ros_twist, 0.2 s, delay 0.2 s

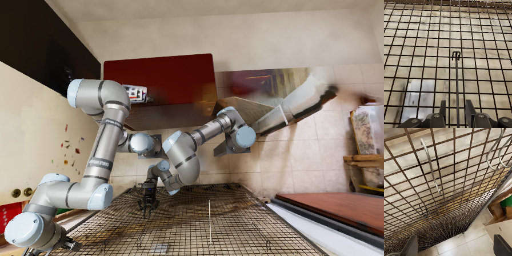R 405 -518 1595, 41 -19 -89, -40 -92 1, 88. L 410 -298 1213, 84 -3 54, -6 -100 3, 27. Camera 151 -21 2401, -20 1 -98, 6 100 0

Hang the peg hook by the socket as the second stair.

right_twist: {linear: {x: 0.000, y: 0.000, z: 0.000}, angular: {x: 0.00, y: 0.00, z: 0.00}}
right_gripper: {position: 0.088}
left_twist: {linear: {x: 0.073, y: 0.000, z: 0.050}, angular: {x: 0.00, y: 0.00, z: 0.00}}
left_gripper: {position: 0.026}
